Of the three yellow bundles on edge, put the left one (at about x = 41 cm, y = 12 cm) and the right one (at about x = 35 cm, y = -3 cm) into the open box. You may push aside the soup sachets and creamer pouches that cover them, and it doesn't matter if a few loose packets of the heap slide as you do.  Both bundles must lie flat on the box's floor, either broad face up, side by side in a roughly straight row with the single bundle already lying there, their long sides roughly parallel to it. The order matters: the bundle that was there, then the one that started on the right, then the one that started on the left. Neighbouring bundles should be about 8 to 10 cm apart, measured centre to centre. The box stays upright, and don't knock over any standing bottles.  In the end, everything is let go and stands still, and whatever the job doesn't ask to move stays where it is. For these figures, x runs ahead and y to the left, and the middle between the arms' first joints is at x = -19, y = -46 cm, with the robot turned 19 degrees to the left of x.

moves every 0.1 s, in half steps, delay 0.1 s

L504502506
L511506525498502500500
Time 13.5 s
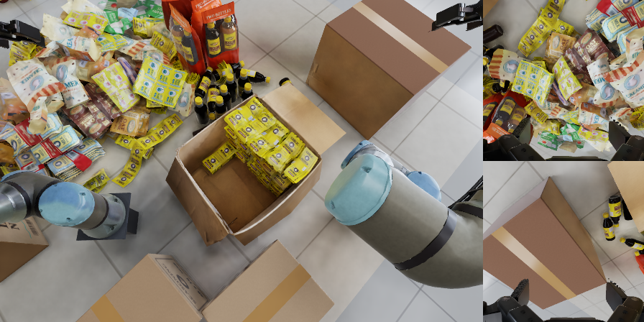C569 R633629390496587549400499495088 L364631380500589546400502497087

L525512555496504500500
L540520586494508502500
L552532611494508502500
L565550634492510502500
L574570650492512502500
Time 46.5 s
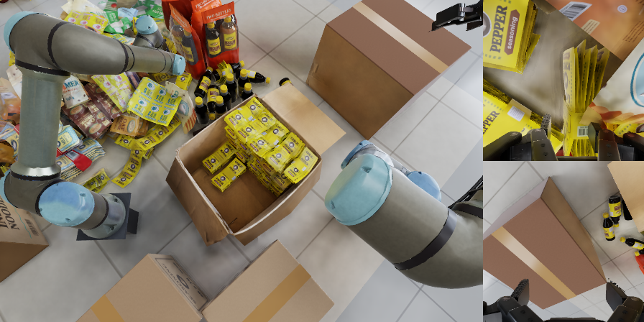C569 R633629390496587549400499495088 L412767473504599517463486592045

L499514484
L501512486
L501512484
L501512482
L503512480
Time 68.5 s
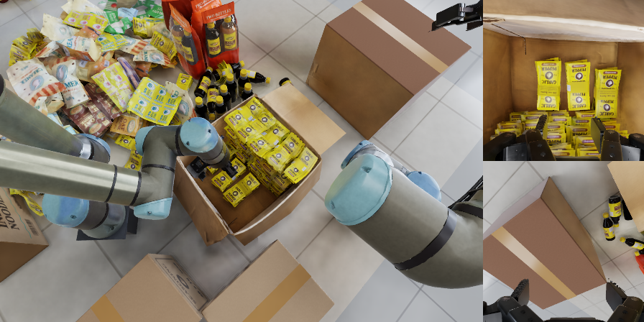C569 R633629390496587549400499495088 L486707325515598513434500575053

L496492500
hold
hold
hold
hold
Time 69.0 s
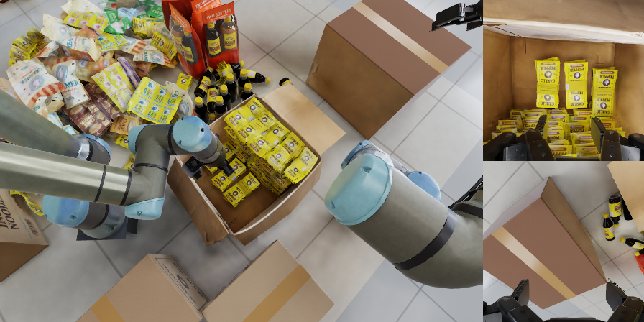C569 R633629390496587549400499495088 L486706325516598513434500575053

hold
hold
hold
hold
hold
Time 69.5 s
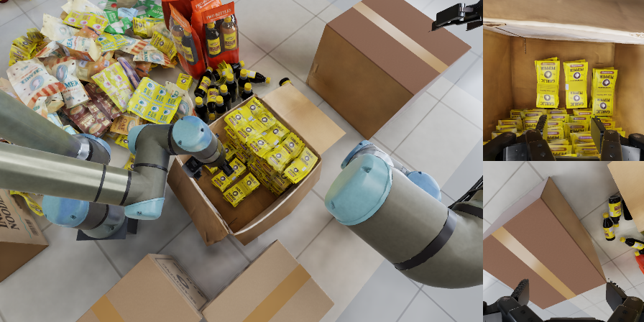C569 R633629390496587549400499495088 L486706325516598513434500575053

hold
hold
hold
hold
hold
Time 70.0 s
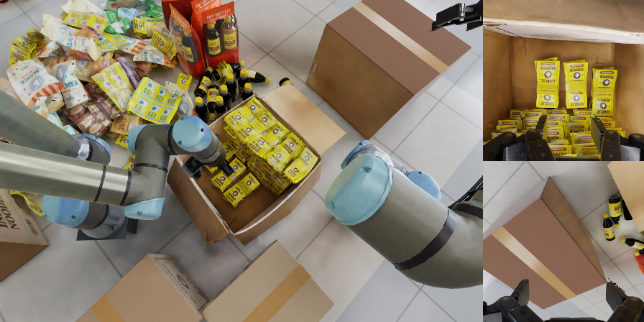C569 R633629390496587549400499495088 L486706325516598513434500575053

done
